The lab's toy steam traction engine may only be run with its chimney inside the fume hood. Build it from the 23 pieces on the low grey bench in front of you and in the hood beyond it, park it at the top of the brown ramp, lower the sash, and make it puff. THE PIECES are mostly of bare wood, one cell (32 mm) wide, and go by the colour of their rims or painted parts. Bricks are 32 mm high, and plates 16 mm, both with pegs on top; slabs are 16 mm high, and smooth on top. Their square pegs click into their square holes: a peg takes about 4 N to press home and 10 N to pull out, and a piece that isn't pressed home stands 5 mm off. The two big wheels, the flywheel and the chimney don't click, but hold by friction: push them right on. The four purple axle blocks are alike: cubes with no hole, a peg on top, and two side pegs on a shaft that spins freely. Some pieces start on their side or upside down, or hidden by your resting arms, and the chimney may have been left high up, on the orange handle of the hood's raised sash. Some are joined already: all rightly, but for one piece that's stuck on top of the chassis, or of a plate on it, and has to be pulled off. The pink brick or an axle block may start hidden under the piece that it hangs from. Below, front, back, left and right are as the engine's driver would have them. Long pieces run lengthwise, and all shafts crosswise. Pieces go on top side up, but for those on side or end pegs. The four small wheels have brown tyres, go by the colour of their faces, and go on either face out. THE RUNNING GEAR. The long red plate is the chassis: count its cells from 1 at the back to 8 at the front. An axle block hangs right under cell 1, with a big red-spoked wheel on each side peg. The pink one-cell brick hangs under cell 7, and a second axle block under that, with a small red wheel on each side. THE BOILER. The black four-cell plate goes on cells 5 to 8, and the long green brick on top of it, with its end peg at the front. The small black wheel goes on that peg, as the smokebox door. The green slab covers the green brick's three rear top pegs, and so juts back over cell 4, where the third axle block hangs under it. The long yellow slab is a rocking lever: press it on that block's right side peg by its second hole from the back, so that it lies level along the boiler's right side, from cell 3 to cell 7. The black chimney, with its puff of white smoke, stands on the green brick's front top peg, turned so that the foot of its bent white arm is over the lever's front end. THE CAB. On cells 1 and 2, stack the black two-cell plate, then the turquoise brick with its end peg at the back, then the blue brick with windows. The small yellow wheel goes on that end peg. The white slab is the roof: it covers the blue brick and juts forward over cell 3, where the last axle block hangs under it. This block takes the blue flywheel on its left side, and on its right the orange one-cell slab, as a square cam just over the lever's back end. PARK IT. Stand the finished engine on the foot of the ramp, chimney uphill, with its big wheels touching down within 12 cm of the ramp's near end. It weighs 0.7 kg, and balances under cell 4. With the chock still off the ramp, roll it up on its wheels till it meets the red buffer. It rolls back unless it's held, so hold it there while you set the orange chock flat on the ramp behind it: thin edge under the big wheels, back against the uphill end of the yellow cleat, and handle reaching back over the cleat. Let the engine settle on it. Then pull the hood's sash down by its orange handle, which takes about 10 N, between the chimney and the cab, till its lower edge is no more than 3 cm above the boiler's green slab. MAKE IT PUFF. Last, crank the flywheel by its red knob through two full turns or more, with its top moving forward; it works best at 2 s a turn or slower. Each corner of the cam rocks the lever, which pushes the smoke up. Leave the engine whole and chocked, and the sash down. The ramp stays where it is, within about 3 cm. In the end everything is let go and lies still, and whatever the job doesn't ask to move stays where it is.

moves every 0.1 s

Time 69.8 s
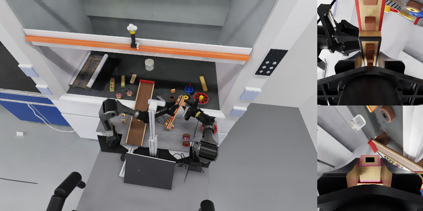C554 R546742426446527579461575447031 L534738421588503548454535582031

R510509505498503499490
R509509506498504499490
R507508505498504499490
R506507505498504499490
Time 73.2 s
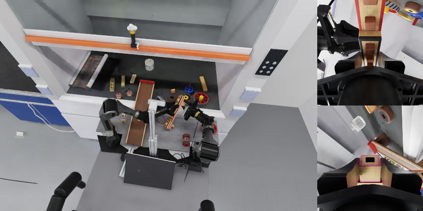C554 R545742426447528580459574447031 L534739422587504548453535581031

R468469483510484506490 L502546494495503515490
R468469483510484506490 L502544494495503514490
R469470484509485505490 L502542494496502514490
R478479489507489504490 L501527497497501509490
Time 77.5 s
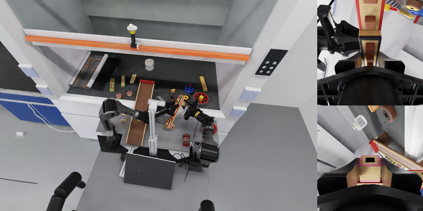C554 R545741426447527581460576448031 L534737421587502548454534582031

R505506501 L500497501
R504506501 L500497501
R504506501 L500497501
R505506501 L500497501
R504506501 L500497501
R504506501 L500497501
R505506502 L500497501
R505506501 L500498501
R504506501 L500498501
R504506501 L500498501
R502504501499501499490 L500501500500500500490
R500502500499500499490 L501504500500500501490
R499501500500499500490 L501506500499501502490
R498500499 L501508499
R496499499500498500490 L502510499499501503490
R497499499 L502510499499501503490
R497499499 L501510499499501503490
R497499499 L501510499499501503490
R497499499 L501510499499501503490
R497499499 L501510499499501503490
R497499499 L502510499499501503490
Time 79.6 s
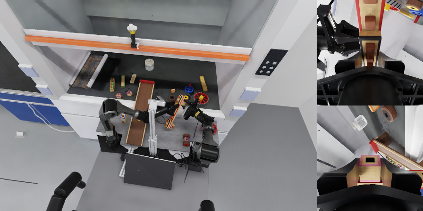C554 R545741426447527581460576448031 L534737421588502548454534582031

R497499499 L501510499499500503490
R497500499 L501509499499500503490
R497500499 L501509499499500503490
R498500499 L501508499499500503490
R498500499 L501508499
R498500499 L501507499
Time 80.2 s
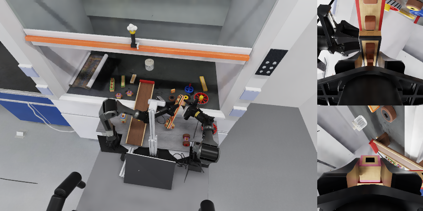C554 R545741426447528580460575448031 L534737421588502548454535582031

R498500499 L501507499
L501506499
L501506499
L501506499
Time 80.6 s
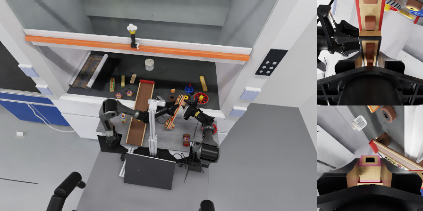C554 R545741426447528580460575448031 L534737421587502548454535582031

L501506499
L500505499
R498499500 L500504499
R498499500 L500504499
R499498500 L500504500
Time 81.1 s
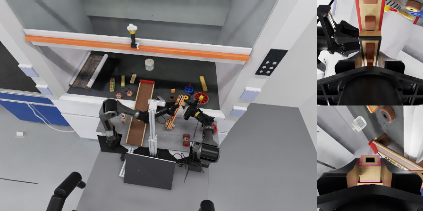C554 R545741426448528580460575448031 L534738421587503549454535581031

R499498500 L500503500
R499498500 L500503499
R499498500 L500503499
R499498500 L500503500
R499498500 L500502500
R499498500 L500502500
R499498500 L500502499
R499498500 L500502500
R499498500
hold
R499498500
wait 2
R499499500501499500524
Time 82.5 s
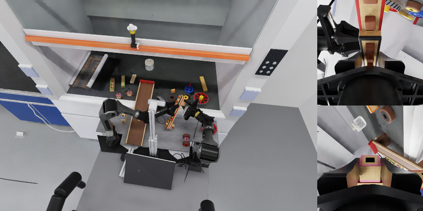C554 R545741426447528580460575448034 L534738421587503549453535581031

R499499500501499500524
R499499500501500500516
hold
R502499501
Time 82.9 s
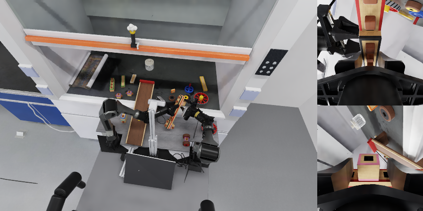C554 R545741426446528580461576447053 L534738421587503549454535581031

R503499501
R503500501
R512505500
R521510499499501500500
R530514498498502500500
R533518497498502499500
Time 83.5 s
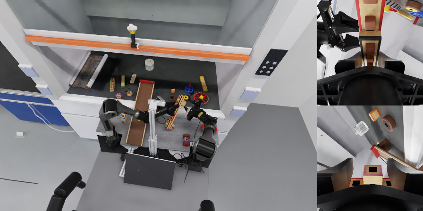C554 R553744426450529582459575449053 L534738421587503549453535581031

R526516496498502499500
R527515496497504500500
R530515496497507502500
R535517496496510503500
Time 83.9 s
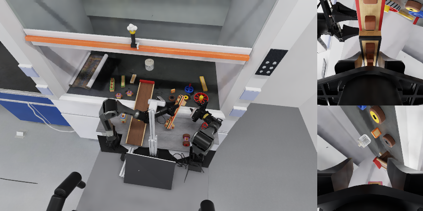C554 R565749426458532585455574450053 L534738421587503549453535581031

R536517494496511503500 L511501493500504504490
R536517492495512503500 L522500486499507508490
R531516492496511503500 L528500482499509509490
R530516490496511504500 L530500478500511511490
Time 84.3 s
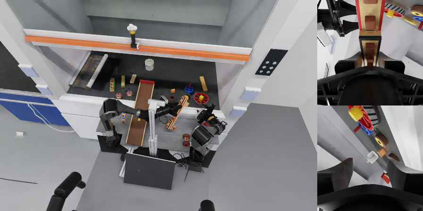C554 R578754425472535589445571455053 L540738419590510543456534583031

R532517488496512504500 L531500473501513513490
R528515487496511504500 L528500473501512512490
R527515485496512505500 L526499471502513513490
R528515482496513505500 L524498469503513513490
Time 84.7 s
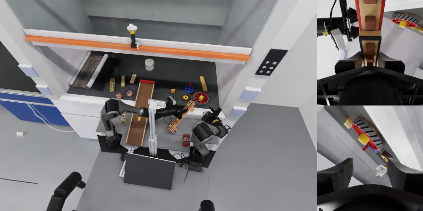C554 R590758421486538591436567462053 L549738411592523531463529588031

R523513484497511504500 L519497473503512511490
R523511481498513504500 L517499471503512512490
R525510478498515505500 L516500469503513514490
R517508482499511504500 L511500474502511511490
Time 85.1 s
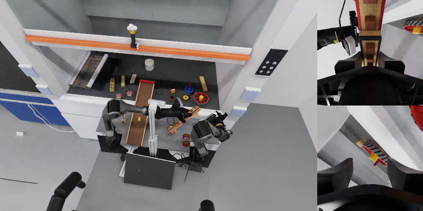C554 R601761415502540591428564473053 L555739403592535520472520594031

R516506481499512504500 L507504473502511513490
R518505477500514505500 L505509472502512515490
R522503473501518505500 L503514469502513518490
R522500471502519505500 L499518468503514519490
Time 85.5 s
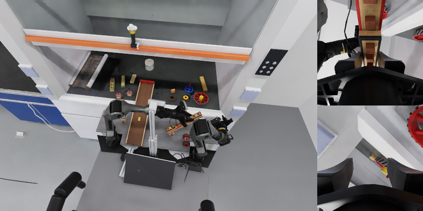C554 R611763407519541589421561489053 L557743395586550509481514597031

R522493473503518501500 L495519470503513519490
R523487475503516498500 L493518472503513518490
R517487482503511498500 L493512478502510514490
R517481485504509495500 L491510480502510513490
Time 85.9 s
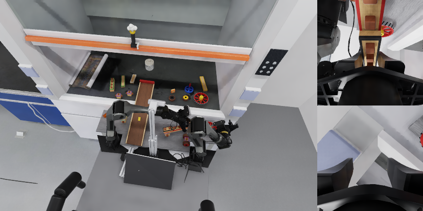C554 R619761399537540584422562505053 L556749389576565502491508599031

R520474486504508492500 L489510480501510514490
R522470486504508490500 L488510479501510514490
R521468486505507490500 L485512478501510515490
R518468488505506490500 L484512479501509514490
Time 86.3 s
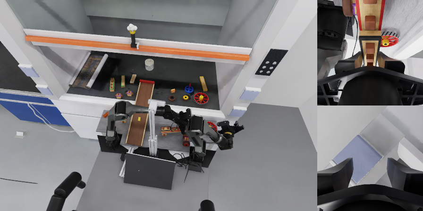C554 R628754393550535580429569514053 L553753385567574497499505600031

R515471490504505491500 L484511481501509513490
R509478494503503493500 L487507485500507510490
R503485498503501496500 L488509487500506508490
R499490501503500497500 L489510488499505507490
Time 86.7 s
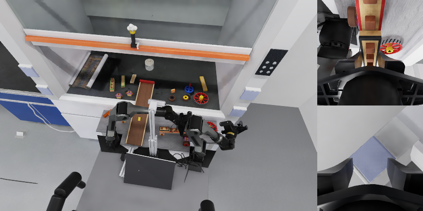C554 R631749391555531578434573518053 L551756382560580495505503600031

R498491502503499498500 L489512488499504507490
R498492502503499498500 L488512488499504507490
R497493502502499498500 L489509489498503506490
R498494501 L489509490498503505490
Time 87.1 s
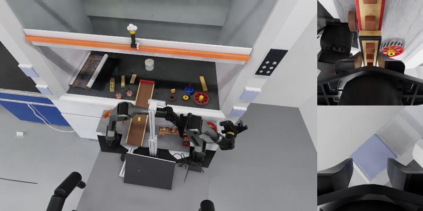C554 R631748391555529578435574518053 L551759382558581495507502600031

R499497501 L489510491498502505490
L490511490498502505490
L491511490498501504490
L492508490498501503490
